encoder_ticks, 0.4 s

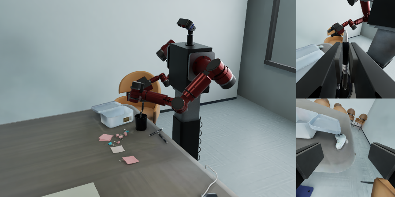R joints 51 -93 77 117 -50 -16 -155, 284 -429 139, 92 0 -38, 11 -96 27, 78. L joints -136 -91 138 -63 -106 80 80, 362 37 252, -49 -84 -24, -86 50 1, 9. Camera 939 1740 890, -32 -88 -34, -94 34 0
2628,993,2922,3381,1481,1872,288,78,505,1017,3617,1330,836,2961,2962,9

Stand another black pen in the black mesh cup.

2628,993,2922,3381,1481,1872,288,78,511,1009,3616,1351,843,2963,2983,0
